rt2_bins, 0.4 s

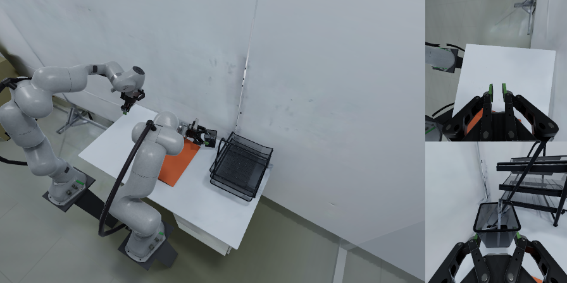R 655 -306 84, 31 -87 -37, -94 -34 1, 77. L 496 225 233, -28 40 -87, 96 20 -21, 26. Camera -92 -736 1238, 52 28 -81, 48 -88 0

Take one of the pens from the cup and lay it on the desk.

0 128 128 128 128 128 128 146 128 128 128 128 128 128 177
